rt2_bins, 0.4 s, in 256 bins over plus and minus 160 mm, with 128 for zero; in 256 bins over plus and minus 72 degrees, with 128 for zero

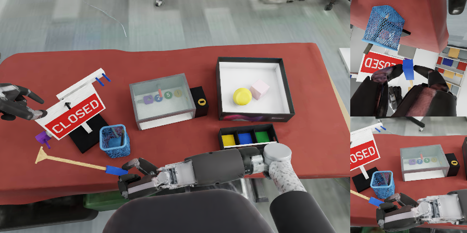R 277 119 122, 56 76 -34, -83 48 -29, 18, tips 19 17 141, 20 61 144, 4 36 88, -12 31 84, -31 31 83. L 438 285 266, 14 -64 -75, 92 37 -14, 30, tips 14 17 140, 13 71 146, 15 37 84, 30 31 80, 47 27 75. Camera 98 -6 766, 46 -7 -89, -16 -99 -1

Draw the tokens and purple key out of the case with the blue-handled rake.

0 128 105 125 133 140 114 255 128 128 128 128 128 128 128 128 128 128 128 128 128 128 128 128 128 128 128 128 128 169 128 128 128 128 128 128 128 128 128 128 128 128 128 128 128
